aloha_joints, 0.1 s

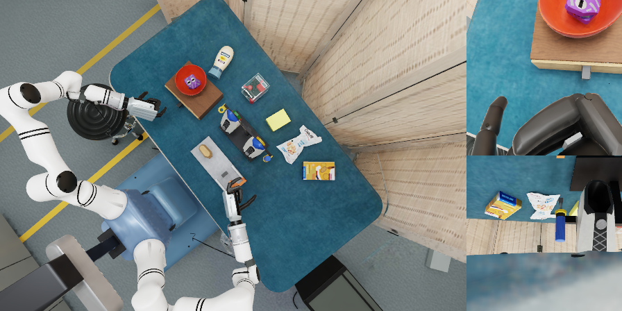R joints 66 -59 -24 -95 -101 77 -64, 419 -155 252, 75 -3 -66, 0 100 -5, 78, tips -32 57 140, -35 147 137, -30 80 72, -46 83 66, -64 89 60. L joints -30 -51 3 -80 131 65 39, 349 367 165, 39 30 -87, 23 -95 -23, 86, tips 36 51 139, 38 152 135, 32 81 71, 49 85 65, 65 90 57. Camera 438 -59 1235, 2 3 -100, 78 -63 -1
[-0.532, -0.893, 0.046, -1.390, 2.290, 1.132, 0.689, 0.90, 0.036, 0.051, 0.139, 0.038, 0.152, 0.135, 0.032, 0.081, 0.071, 0.049, 0.085, 0.065, 0.065, 0.090, 0.057, 1.145, -1.034, -0.422, -1.666, -1.761, 1.337, -1.121, 0.81, -0.032, 0.057, 0.140, -0.035, 0.147, 0.137, -0.030, 0.080, 0.072, -0.046, 0.083, 0.066, -0.064, 0.089, 0.060]

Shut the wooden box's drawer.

done
